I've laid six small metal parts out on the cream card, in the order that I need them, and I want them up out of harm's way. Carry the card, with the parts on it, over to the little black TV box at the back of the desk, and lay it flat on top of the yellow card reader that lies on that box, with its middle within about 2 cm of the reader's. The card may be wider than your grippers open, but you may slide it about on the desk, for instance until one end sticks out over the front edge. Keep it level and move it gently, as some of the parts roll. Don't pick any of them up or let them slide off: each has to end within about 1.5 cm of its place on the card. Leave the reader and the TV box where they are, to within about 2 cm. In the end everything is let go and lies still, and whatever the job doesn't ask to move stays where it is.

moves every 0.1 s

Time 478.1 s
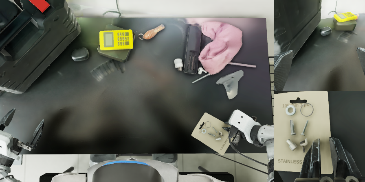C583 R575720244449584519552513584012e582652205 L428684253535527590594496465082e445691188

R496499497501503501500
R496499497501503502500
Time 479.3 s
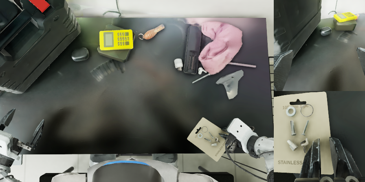C583 R572720239448581527561513578012e581648201 L428684253535527590594496465082e445691188

R496499497502504501500
R495499496502504502500
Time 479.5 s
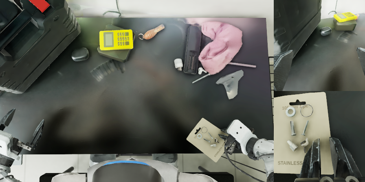C583 R571720239449581528563513577012e581647200 L428684253535527590594496465082e445691188

R496500496502504502500
R496500498502504502500
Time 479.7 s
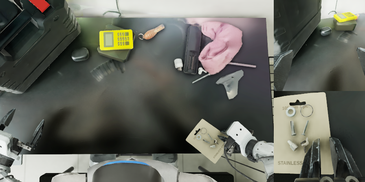C583 R571720238449581530564513576012e581647200 L428684253535527590594496465082e445691188

R496500497502504502500
R496500498501503501500
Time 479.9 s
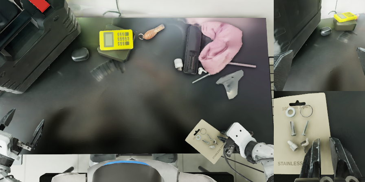C583 R570720237449580532566513574012e581647199 L428684253535527590594496465082e445691188

R497500499
R498500500
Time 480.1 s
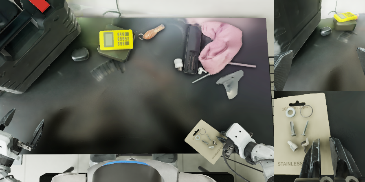C583 R570720237449580532566513574012e581646199 L428684253535527590594496465082e445691188

hold
hold
R500497501
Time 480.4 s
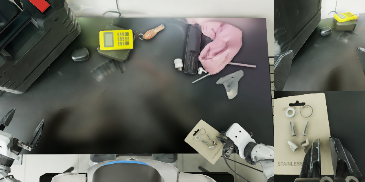C583 R570720237449580532566513574012e581646199 L428684253535527590594496465082e445691188

R500495501
R500486504506501499500
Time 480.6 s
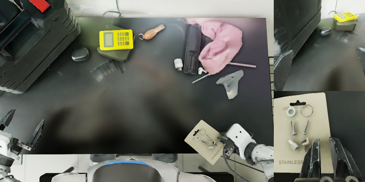C583 R570719236450580532567513573012e581645199 L428684253535527590594496465082e445691188

R499477508511502498500
R494473511521504496500
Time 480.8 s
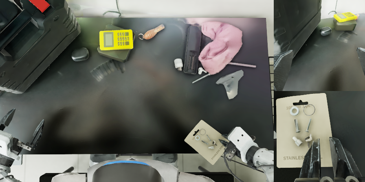C583 R571716235452580537569508572012e580641198 L428684253535527590594496465082e445691188

R490474516530505495500
R490480507534504488500
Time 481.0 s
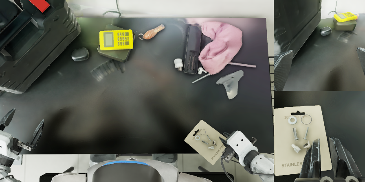C583 R570712237459574553572492568012e579639193 L428684253535527590594496465082e445691188

R493486494531504482500
R494491483527503477500
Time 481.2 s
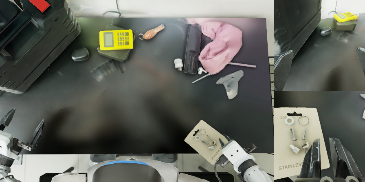C583 R570711236467570564573476564012e577640188 L428684253535527590594496465082e445691188

R495492481526502475500
R496495477523502473506e464516451
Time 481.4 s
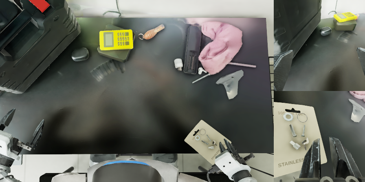C583 R570709232483561578569451553013e570642177 L428684253535527590594496465082e445691188

R496497474522503473506e459519455
R496498473521502472507
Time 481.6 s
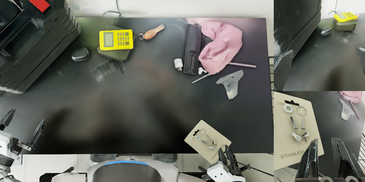C583 R570709228497551586560432542018e562646169 L428684253535527590594496465082e445691188

R495500473520501472500
R493505469519499473505
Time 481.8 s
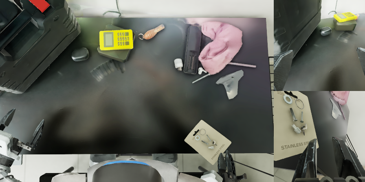C583 R570708224505542591551421534020e557649165 L428684253535527590594496465082e445691188

R493507469519496473500
R490515467516490473500
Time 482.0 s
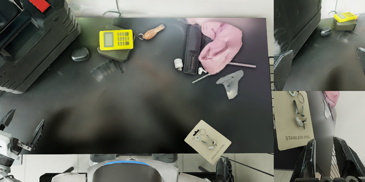C583 R570709219511525596531407520023e552656164 L428684253535527590594496465082e445691188

R489521466513486473500
R488528470506482478500
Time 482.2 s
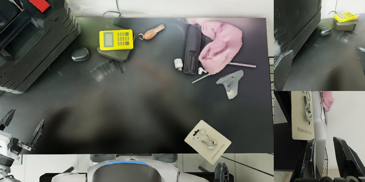C583 R570712216508516598518403514023e551661165 L428684253535527590594496465082e445691188

R487531474500479483500
R489524481496484491500
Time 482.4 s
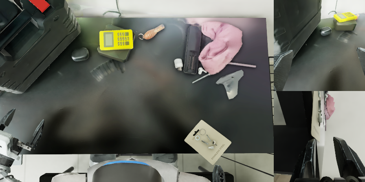C583 R568717213496513599502401513023e553667168 L428684253535527590594496465082e445691188

R492516485495490495500
R494507489496495499500
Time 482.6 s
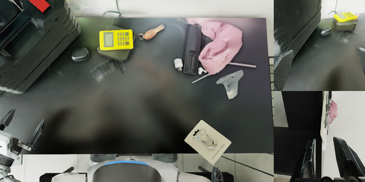C583 R567719211492515598498401515023e554669170 L428684253535527590594496465082e445691188

R495504493497497500500
R495502495
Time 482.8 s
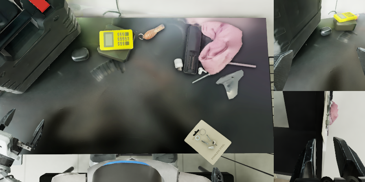C583 R567720211491516598497401516023e554669170 L428684253535527590594496465082e445691188

R495502496
R496502495
R496502495
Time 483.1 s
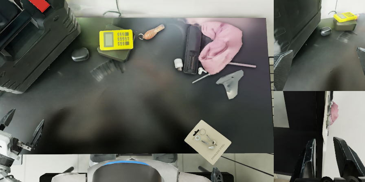C583 R567720211490516598497401516023e554669170 L428684253535527590594496465082e445691188

R496502495
R498501497
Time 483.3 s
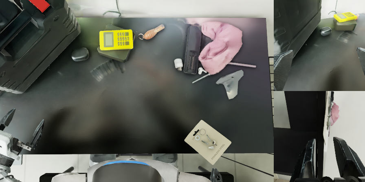C583 R566720210490517598498401517023e554668170 L428684253535527590594496465082e445691188

R499500498
hold
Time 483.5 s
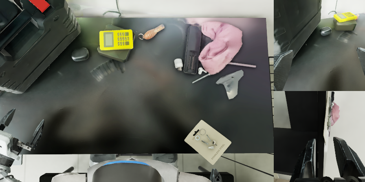C583 R566720210490517598498402517023e554668170 L428684253535527590594496465082e445691188

hold
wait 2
R499500503503501501500
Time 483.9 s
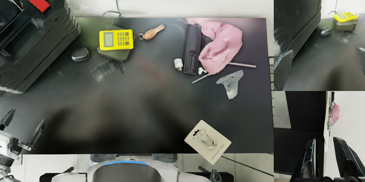C583 R566720210490518598498402518023e554668169 L428684253535527590594496465082e445691188

R499501506506501501500
R498501513511501502495
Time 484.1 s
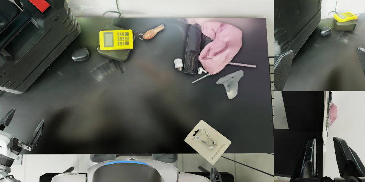C583 R566720212490512599499401512022e554670171 L428684253535527590594496465082e445691188

R497502517513500502495
R497501518511500502491
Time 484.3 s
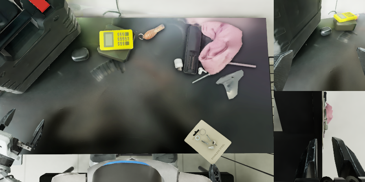C583 R565720215490505599500400505017e554674173 L428684253535527590594496465082e445691188

R497501517507500501494
R498500512504501500495
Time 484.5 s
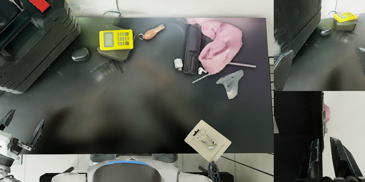C583 R565721217490502599501400502013e554675174 L428684253535527590594496465082e445691188

R499500509
R500499507
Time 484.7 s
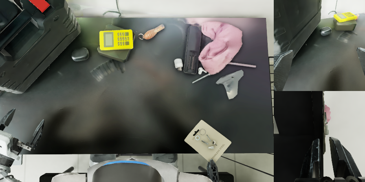C583 R564721218490501599501400502011e554676174 L428684253535527590594496465082e445691188

R501499505
R502499504
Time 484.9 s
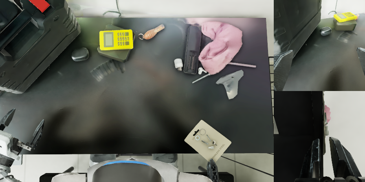C583 R564721218490501599501400502011e554676174 L428684253535527590594496465082e445691188

R502499504
R502499504501501500494
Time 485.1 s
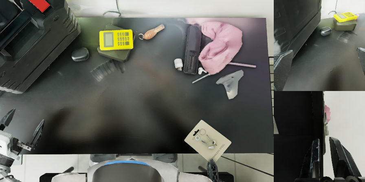C583 R564721218490501599501400502009e554676174 L428684253535527590594496465082e445691188

R502499504501501500494
R501499504502500500494
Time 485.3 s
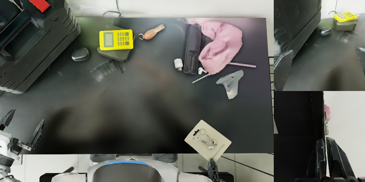C583 R564721219490501600501400501002e554676174 L428684253535527590594496465082e445691188

R500500503
R500500500
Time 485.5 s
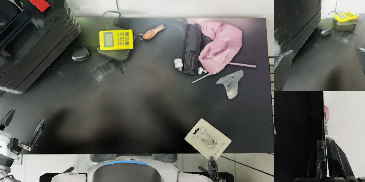C583 R564721220490500599501400500001e554676175 L428684253535527590594496465082e445691188

hold
R499498499
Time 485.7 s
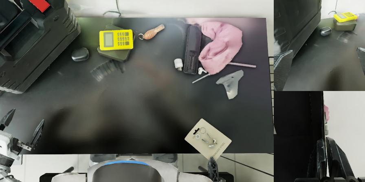C583 R565721220490499600501400500001e554676175 L428684253535527590594496465082e445691188

R499497499
R499495501
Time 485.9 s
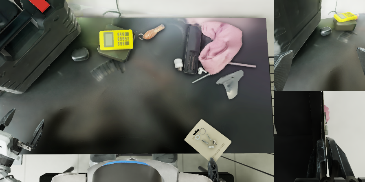C583 R564720219490500599501400500001e554676174 L428684253535527590594496465082e445691188

R499493504
R500492505
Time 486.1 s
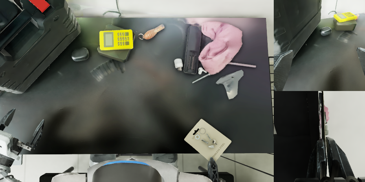C583 R564719220490500599501400500001e554675173 L428684253535527590594496465082e445691188

R500493505
R500496503
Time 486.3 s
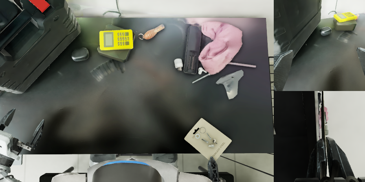C583 R564718220490500600501400500001e553674173 L428684253535527590594496465082e445691188

R501498502
R501499501
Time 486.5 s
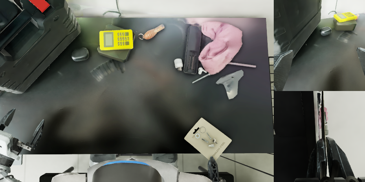C583 R564718220490500600501400500001e553674172 L428684253535527590594496465082e445691188

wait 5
R500498500
R500497501
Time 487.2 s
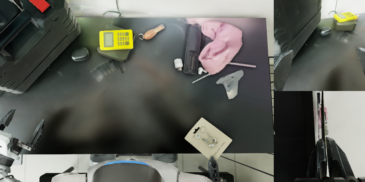C583 R564718220490500600501400500001e553673172 L428684253535527590594496465082e445691188

R500491504
R499485507
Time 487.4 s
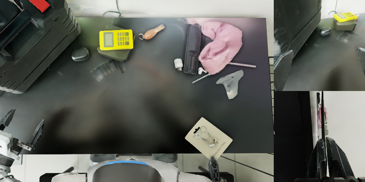C583 R564717221490500600501400501001e553672171 L428684253535527590594496465082e445691188

R497474514
R495465521501498500499
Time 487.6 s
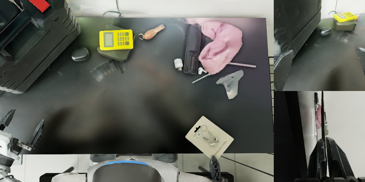C583 R564712222490502599501400502001e553668169 L428684253535527590594496465082e445691188

R488459533501495500499
R482458543502493500499
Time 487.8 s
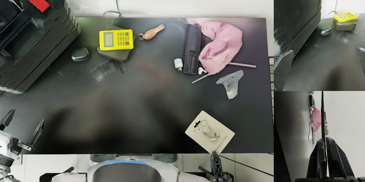C583 R562706228487503599500400503001e553663167 L428684253535527590594496465082e445691188

R474465552502490501499
R470472556502488501499
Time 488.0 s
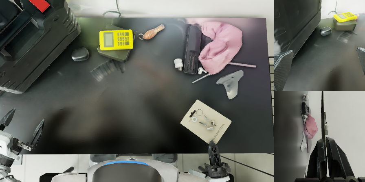C583 R558700237481503598501400503001e554662167 L428684253535527590594496465082e445691188

R465483557501486500499
R462489557501486500499
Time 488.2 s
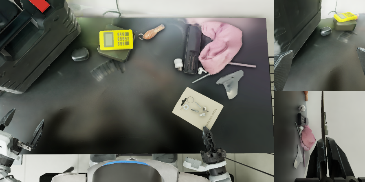C583 R553698245474503597500400503001e556664169 L428684253535527590594496465082e445691188

R459495554501488500499
R456497551500489501499
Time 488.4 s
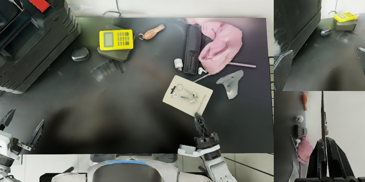C583 R545698257464503593499400503001e559672175 L428684253535527590594496465082e445691188

R453498548500490501499
R450498546500491501499
